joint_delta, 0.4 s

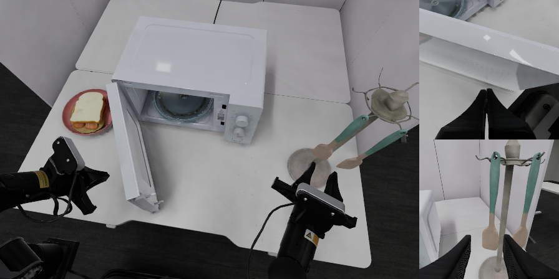R joints 35 47 -21 81 -57 -68, 279 -341 311, 93 -35 -13, -35 -94 1, 39. L joints -30 58 -43 -12 46 21, 212 154 240, 42 -40 -81, -68 -74 0, 0. Camera 98 -129 783, 42 7 -90, 16 -99 0

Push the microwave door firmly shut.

R509490503500494496501
